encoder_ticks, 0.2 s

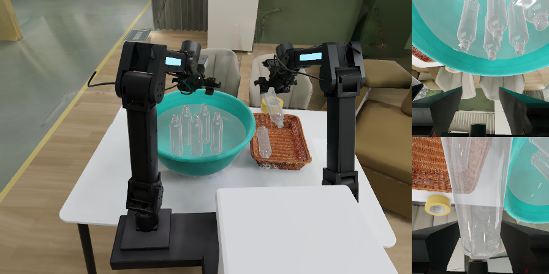R joints 6 119 95 -30 -7 1, 529 -174 280, 55 19 -81, -15 98 12, 49. L joints -17 100 76 -21 6 2, 455 91 333, 62 -31 -72, 40 92 -5, 55. Camera -466 128 847, 78 -5 -62, -5 -100 1
2115,3402,3127,1703,1969,2061,49,1851,3189,2912,1807,2113,2073,55

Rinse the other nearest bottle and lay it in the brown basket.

2103,3464,3201,1628,2023,2077,8,1826,3232,2930,1841,2091,2060,56
